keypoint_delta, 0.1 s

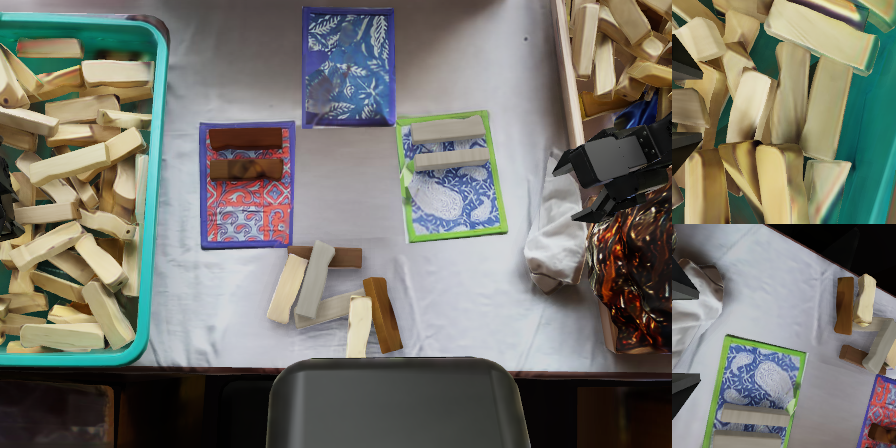R 310 977 226, -41 90 -15, -34 1 94, 55. L -465 1075 216, -6 100 -7, -28 5 96, 41. Camera 1171, 0 98 19, 100 0 0

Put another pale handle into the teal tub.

R500500500502500496499500504 L500492501500501503502501495
